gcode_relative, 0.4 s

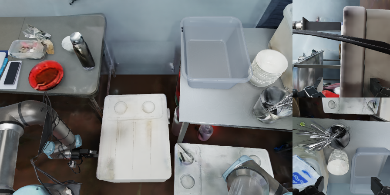R 371 -463 1218, 48 -2 -87, 2 100 -1, 88. L 296 379 378, 0 -100 0, 0 0 -100, 87. Camera 6 -1 1728, 46 6 -89, 3 -100 -5

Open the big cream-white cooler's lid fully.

T2 G91 G1 X-0.2 Y-3.0 Z0.0 A0.0 B0.0 C0.0 S87.6
